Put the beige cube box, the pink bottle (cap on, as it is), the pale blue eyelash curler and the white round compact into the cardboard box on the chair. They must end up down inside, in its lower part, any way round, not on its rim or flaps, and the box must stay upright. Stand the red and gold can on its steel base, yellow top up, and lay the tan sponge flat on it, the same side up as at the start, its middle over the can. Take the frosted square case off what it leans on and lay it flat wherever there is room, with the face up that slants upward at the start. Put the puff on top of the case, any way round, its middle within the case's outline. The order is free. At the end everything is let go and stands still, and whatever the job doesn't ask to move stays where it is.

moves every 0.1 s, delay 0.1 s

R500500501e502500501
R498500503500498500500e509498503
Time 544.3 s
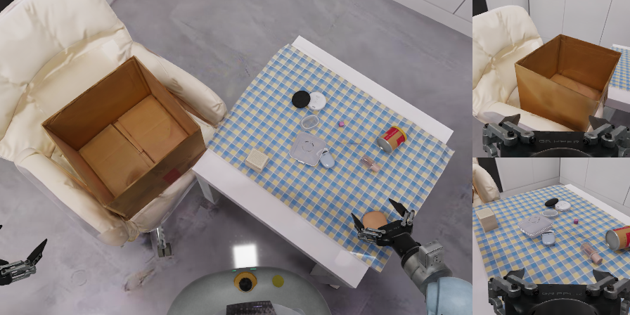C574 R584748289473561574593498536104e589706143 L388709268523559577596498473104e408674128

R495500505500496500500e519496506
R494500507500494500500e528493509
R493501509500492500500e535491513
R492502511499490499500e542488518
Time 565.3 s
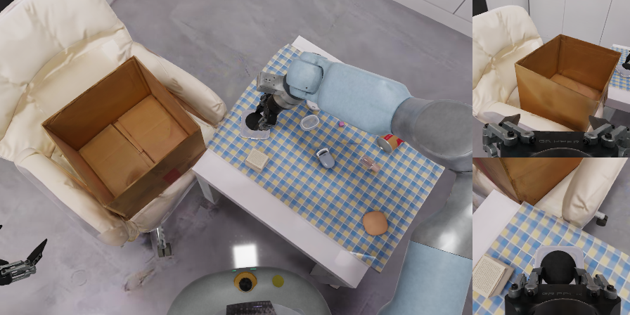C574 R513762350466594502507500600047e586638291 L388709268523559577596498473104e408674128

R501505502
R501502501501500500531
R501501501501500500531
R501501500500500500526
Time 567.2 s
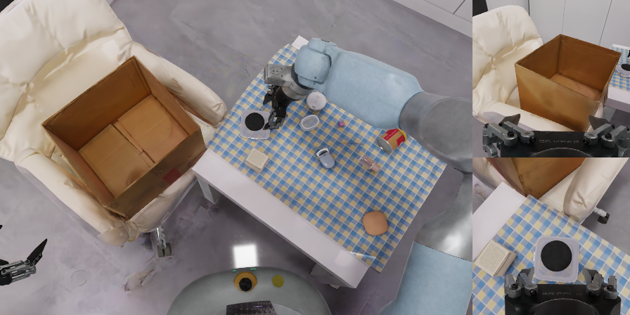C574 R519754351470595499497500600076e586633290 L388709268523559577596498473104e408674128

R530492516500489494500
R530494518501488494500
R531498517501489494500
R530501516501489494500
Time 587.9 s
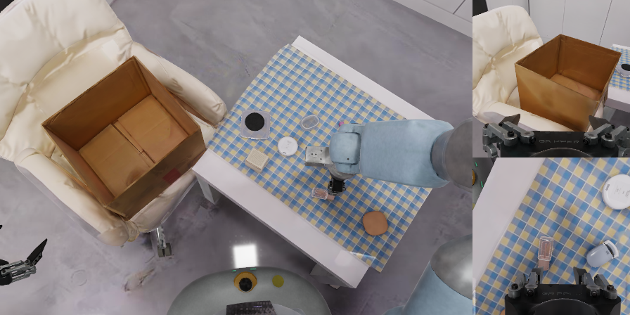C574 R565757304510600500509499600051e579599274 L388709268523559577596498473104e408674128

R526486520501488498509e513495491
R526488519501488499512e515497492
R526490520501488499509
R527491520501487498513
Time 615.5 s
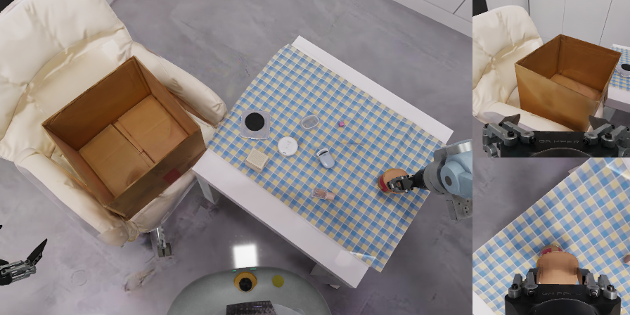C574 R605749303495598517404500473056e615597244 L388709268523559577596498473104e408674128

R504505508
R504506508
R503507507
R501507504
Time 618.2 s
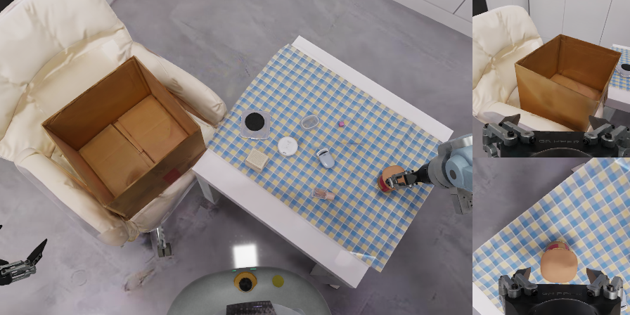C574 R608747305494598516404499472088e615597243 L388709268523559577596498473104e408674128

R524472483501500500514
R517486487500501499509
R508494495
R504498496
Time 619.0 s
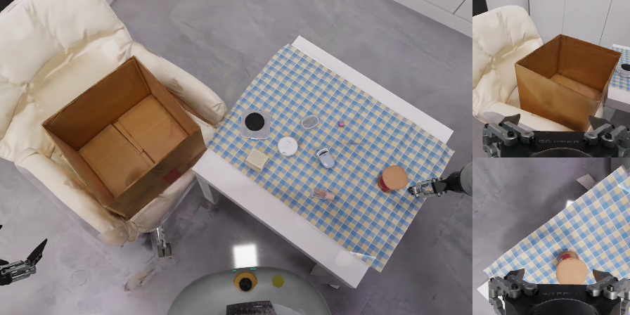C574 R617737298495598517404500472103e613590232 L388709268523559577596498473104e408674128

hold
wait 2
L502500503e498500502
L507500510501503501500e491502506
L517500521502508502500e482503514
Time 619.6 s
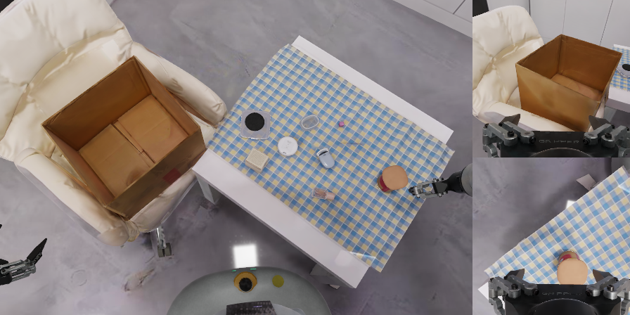C574 R617737298495598517404500472103e613590232 L388709269523559577596499472104e407674129

L525499532504511503500e474504522
L532498539505513504500e468504529
L541498544505515505500e463502536
L550496547505518506500e459499544
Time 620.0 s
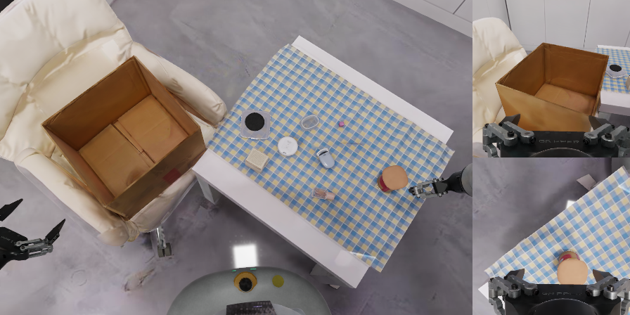C574 R617737298495598517404500472103e612589232 L399708283532556576590506457104e396675139

L559494547506521507500e458495552
L564493545507522509500e460490557
L567493541507522510500e464484562
L571494535508523511500e468477566
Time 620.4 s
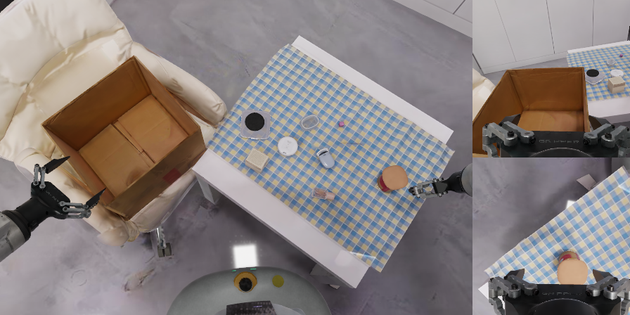C574 R617737298495598517404500472103e612589232 L423706302547554569573520434104e380671160

L573496527508523513500e474470567
L571499519507523514500e481463568
L568501512507523514500e489457567
L561506506506521515500e497453563
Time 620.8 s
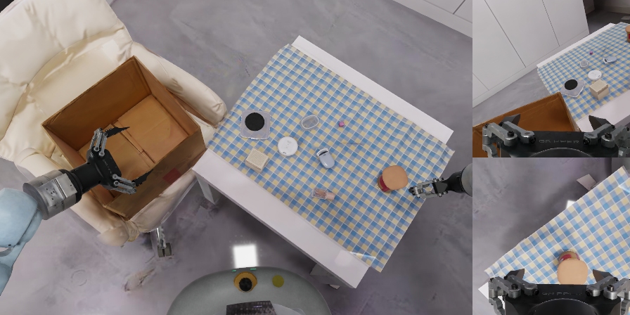C574 R617737298495598517404500472103e612589232 L453704313558557558542540419104e370658188

L553509501506520516500e504447558
L543510497506519516500e511445551
L534513494505517515500e517447544
L525515493505515515500e521449537
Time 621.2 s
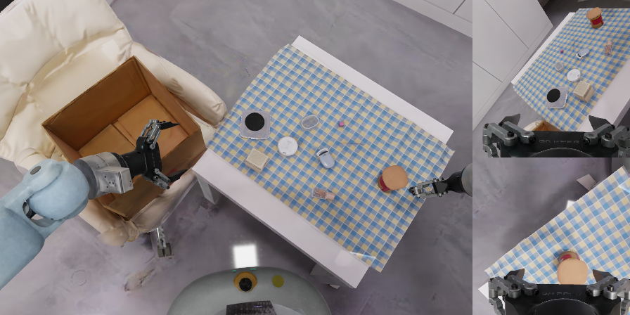C574 R617737298495598517404500472103e612589232 L474707314559566547508553416104e372637211

L517515493504513514500e524453531
L511513493503511513500e525458525
L505511495503509512500e524464519
L502509495502507509500e520471513
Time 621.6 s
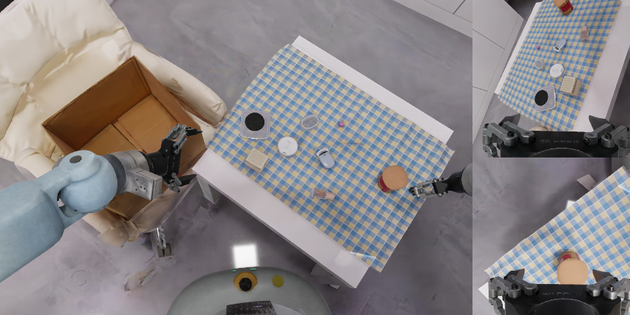C574 R617737298495598517404500472103e612589232 L480713311554574541482557420104e381619223

L500507496501505506500e516479509
L499504498501503504500e509488505
Le504495502
hold
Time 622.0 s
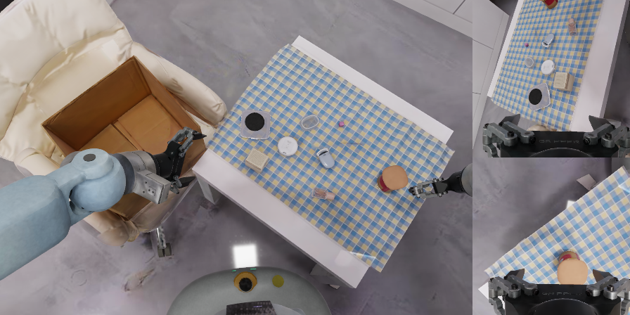C574 R617737298495598517404500472103e612589232 L481715310550577539473557422104e387611227

hold
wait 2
L505501502498501501500
L510502504497502502500
L516506510495503503500
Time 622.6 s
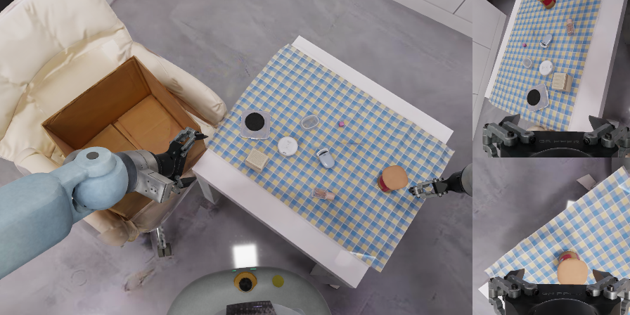C574 R617737298495598517404500472103e612589232 L482716310549579537471555422104e389610230

L521511513492503504500
L523514516492504504492
L522516516492504504492
L520519515492503504489
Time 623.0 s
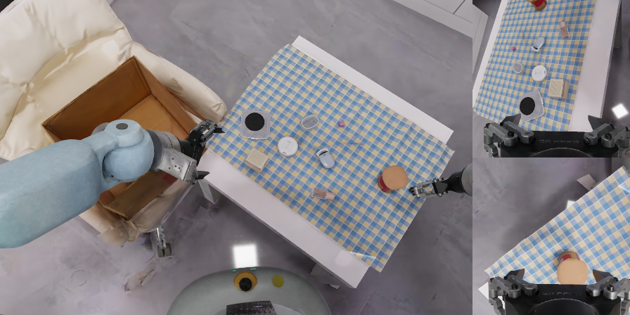C574 R617737298495598517404500472103e612589232 L491721314547585525464544418100e400607244

L520520515492504504493
L519522513492504505490
L519522514492503505493
L519523512492504504491
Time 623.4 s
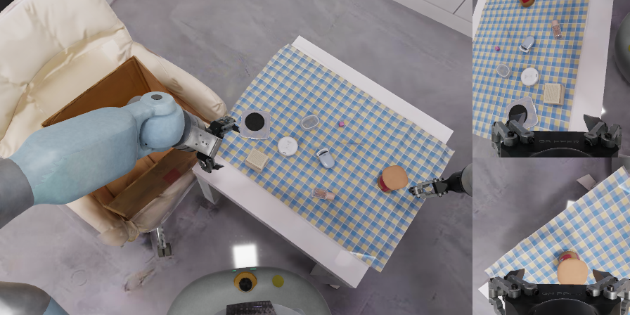C574 R617737298495598517404500472103e612589232 L499730319541590511456531415088e414610259

L517524513492504504494
L515526511492503504491
L515526511492503504493
L509516507495502502500e509524516
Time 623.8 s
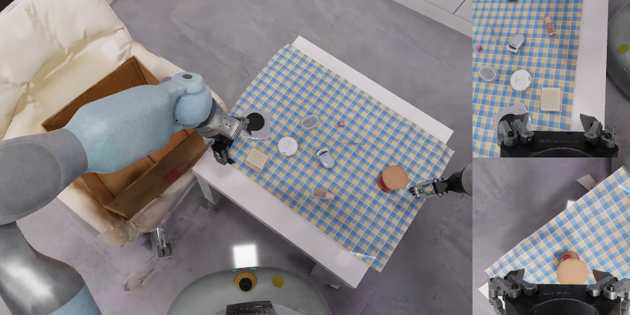C574 R617737298495598517404500472103e612589232 L505740322535593497449517415078e426617271

L508513507497501501500e503525513
L508515504495501502500
L507513503496501502500
L505508503498501501500
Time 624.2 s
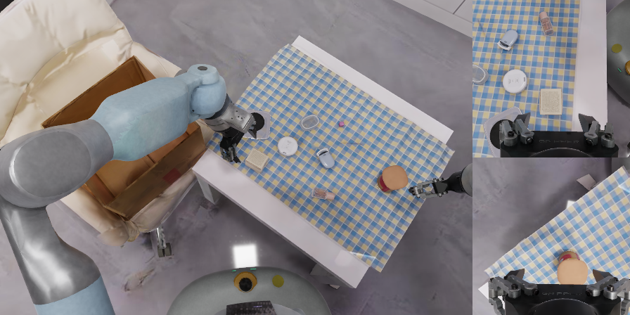C574 R617737298495598517404500472103e612589232 L508746323532594490447509416075e431626277

L503507502498501501500e497518506
L504509501497501501500e496522507
L505509501497500500500
L503508502498500500500
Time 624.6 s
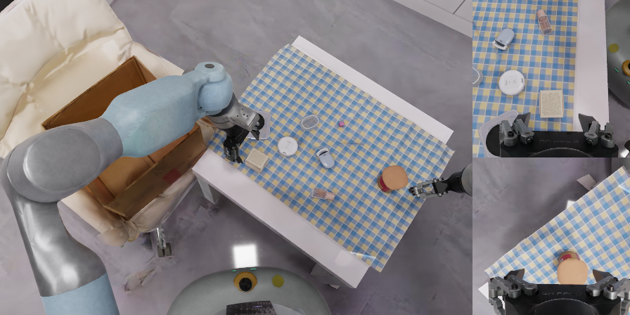C574 R617737298495598517404500472103e612589232 L509750323530594486445505417075e432632279

L503506501498501501500
L502505501e498516504
L502503501e493516502
L502503499498499499500
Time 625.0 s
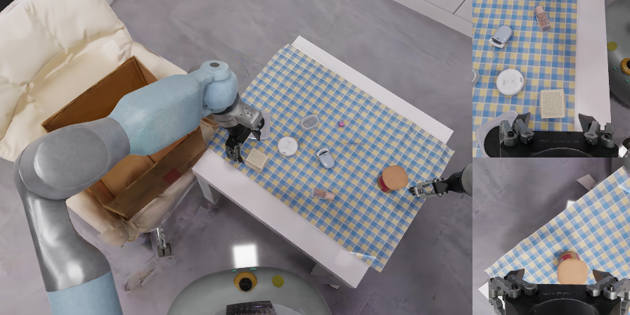C574 R617737298495598517404500472103e612589232 L510752323528595484443503418075e434636281

L502504500
L502505501499500500500
L502504500
L500502500e497511501
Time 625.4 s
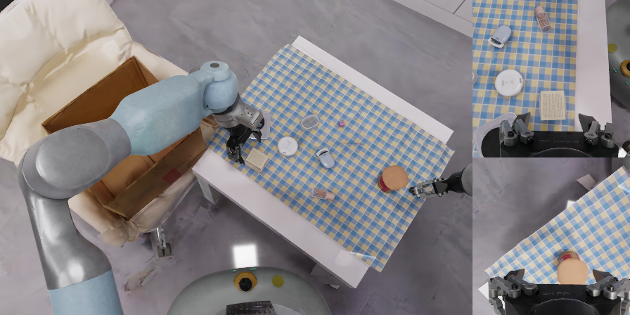C574 R617737298495598517404500472103e612589232 L511754323528594483444502417075e433639281

Le496510501
hold
hold
hold
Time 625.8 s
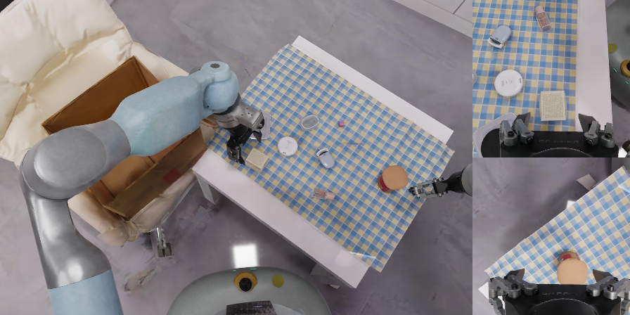C574 R617737298495598517404500472103e612589232 L511754323528594482443502418075e432641282

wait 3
L502504500499499500500
L504507499
L508516496500498500500
L510522495500497500500
L509525491e501524503
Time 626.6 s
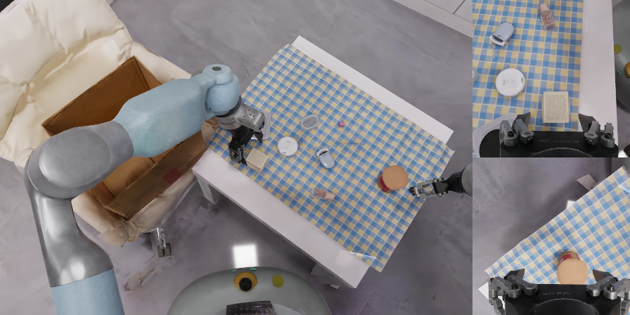C574 R617737298495598517404500472103e612589232 L513758323529594483446502416075e433644282

L508523493e500525503
L507514495
L504508499
L503503500
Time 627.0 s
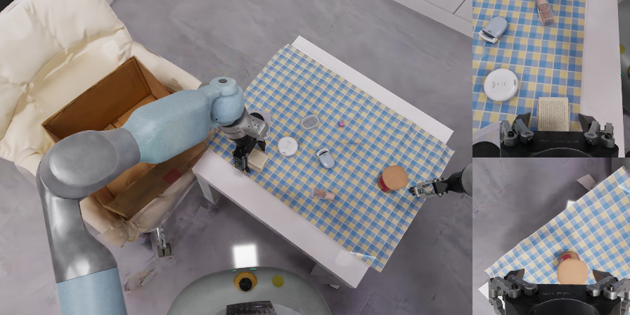C574 R617737298495598517404500472103e612589232 L515766321529594482447500415075e433651283

L502502500
L502501500500500500460e496509500
L502501500500500500460e496509500
L502500500500500499460
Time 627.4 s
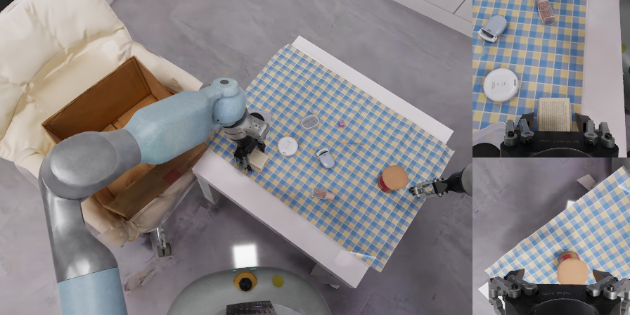C574 R617737298495598517404500472103e612589232 L515767321528594482446500416055e433653283

L500500501500500500460
L500500500500500500460
L501499500500500500460
L501499500500500500460
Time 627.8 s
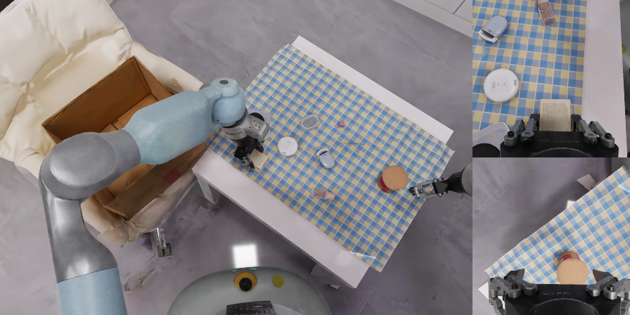C574 R617737298495598517404500472103e612589232 L515767321529594482447500415042e432653283

L501495500
L501491500
L502478500
L501468500
L502459501e489484495
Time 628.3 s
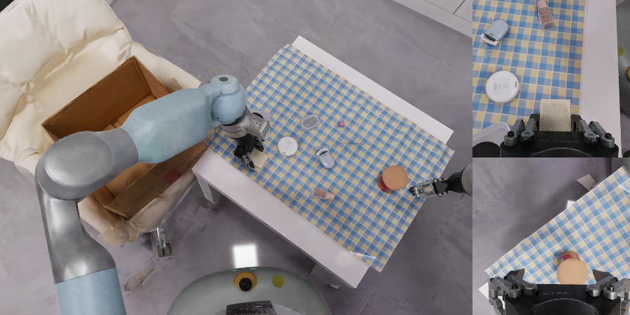C574 R617737298495598517404500472103e612589232 L515762320528594482447500415042e431651283

L502456501e489483495
L503458500
L502462500
L501479500
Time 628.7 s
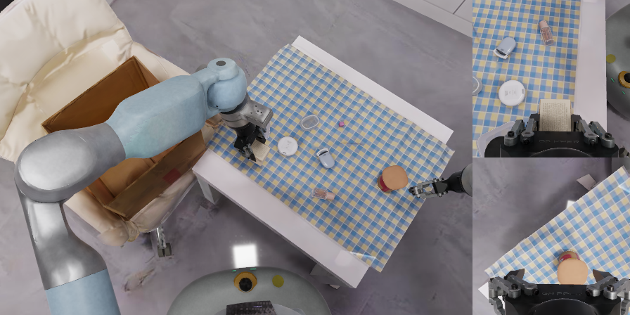C574 R617737298495598517404500472103e612589232 L515746321528594482447500415042e428644281

L502493500
L501500499
hold
L495492500
L489485501501501500490
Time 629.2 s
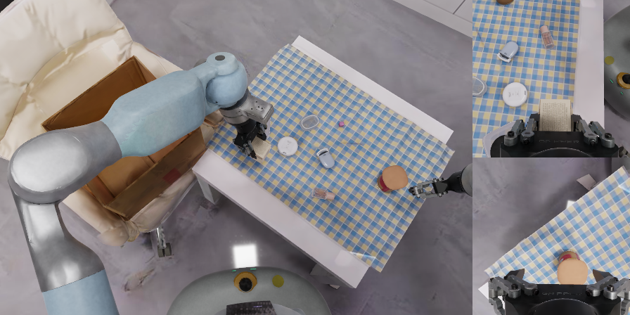C574 R617737298495598517404500472103e612589232 L515742321529594482447500415042e427641280

L478470505502502500490
L470460505503502500490
L464456509504502500490
L463458507504502500490
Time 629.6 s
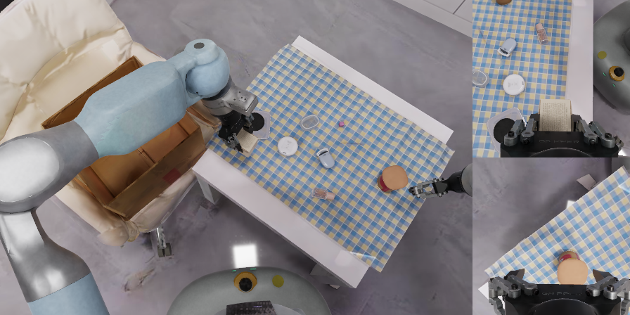C574 R617737298495598517404500472103e612589232 L504730323528595484445502416042e420635275

L464463507504502500490
L465467507504502501490e485473480
L468474506504502501490e489474482
L467478506504502501490
